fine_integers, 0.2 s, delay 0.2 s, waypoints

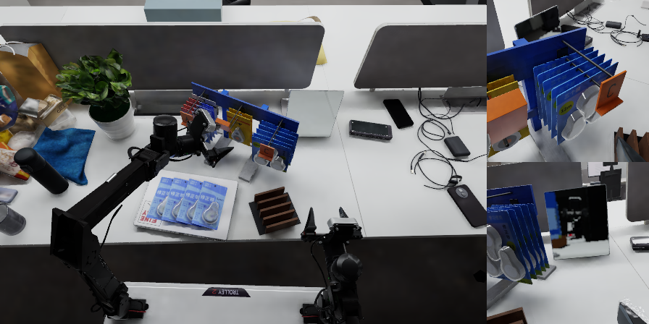R 247 -287 189, 100 7 1, 7 -99 -12, 87. L 433 19 279, 47 -84 -28, -87 -49 2, 88. Camera -103 -48 987, 54 0 -84, 3 -100 1
24699,-28726,18860,-21183,522,-21295,8749,43285,1858,27902,18353,-10551,13566,8780

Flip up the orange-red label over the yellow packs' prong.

24683,-28674,18827,-21187,481,-21274,8779,43091,1754,27857,18262,-10592,13681,8780
